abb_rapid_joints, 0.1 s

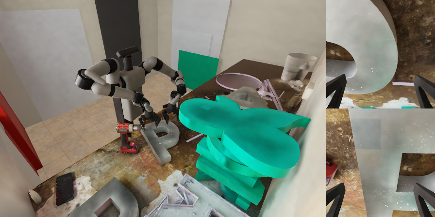R joints -92 67 -105 -135 -26 4 -64, 265 -136 98, 9 -10 -99, 47 88 -5, 89. L joints -37 44 -44 -128 -49 -59 -79, 350 18 88, 18 -19 -96, 45 89 -9, 89. Camera 793 -752 804, -47 68 -56, 83 56 0
T_ROB_R: MoveAbsJ [-92.3,67.3,-105.2,-135.0,-26.3,4.0,-63.6], vmax, fine, tool0;
T_ROB_R: g_MoveTo 89.3;
T_ROB_L: MoveAbsJ [-36.7,44.4,-44.3,-127.7,-48.8,-58.6,-78.6], vmax, fine, tool0;
T_ROB_L: g_MoveTo 89.3;

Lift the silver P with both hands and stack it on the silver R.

T_ROB_R: MoveAbsJ [-92.6,67.8,-106.5,-136.1,-27.8,5.6,-62.9], vmax, fine, tool0;
T_ROB_L: MoveAbsJ [-38.4,43.7,-45.9,-128.2,-48.3,-58.7,-79.3], vmax, fine, tool0;
